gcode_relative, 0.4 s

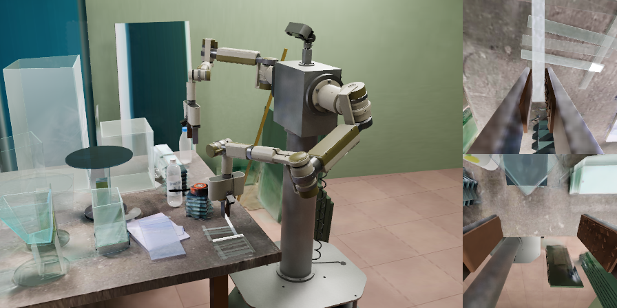R 424 -286 253, 0 0 -100, 0 -100 0, 83. L 410 138 62, 1 -7 -100, 99 15 0, 12. Camera 945 1676 913, -32 -88 -34, -94 34 0

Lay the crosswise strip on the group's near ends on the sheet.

T1 G91 G1 X0.0 Y0.0 Z0.0 A0.0 B0.0 C0.0 S83.9
T2 G91 G1 X4.2 Y-16.4 Z29.5 A-2.6 B-0.6 C0.4 S0.1
